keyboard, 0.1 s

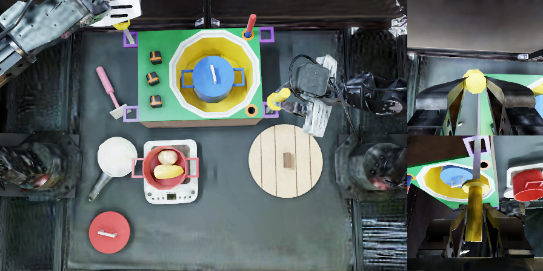R 161 596 146, -68 71 18, -23 3 -97, 20. L -205 596 343, -1 87 49, 100 -2 6, 18. Camera 851, -1 99 11, 100 1 0

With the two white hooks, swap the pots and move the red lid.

R> d1 f13 x20 L> d1 f14 x18
